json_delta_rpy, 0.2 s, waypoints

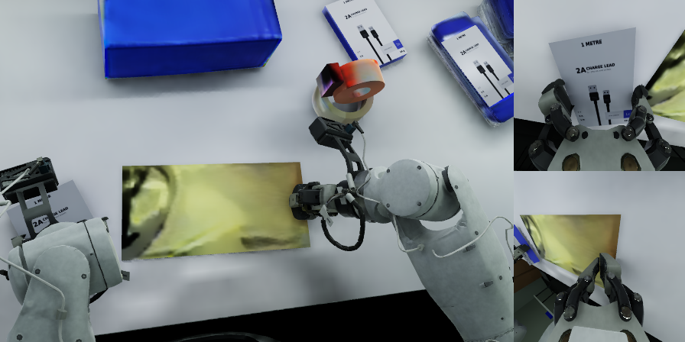R 371 -114 11, 23 46 -86, -4 -87 -49, 0. L 343 247 16, 31 8 -95, 27 -96 1, 108. Camera 174 177 863, 28 -26 -93, -14 -96 22

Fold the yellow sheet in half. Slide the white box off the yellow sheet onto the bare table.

{"right": {"position": {"x": -2.8, "y": -2.0, "z": -5.6}, "rotation": {"roll": -0.7, "pitch": 0.7, "yaw": -0.1}}, "left": {"position": {"x": -0.8, "y": 30.5, "z": 0.0}, "rotation": {"roll": 0.3, "pitch": -0.6, "yaw": 0.5}, "grip": 0.72}}
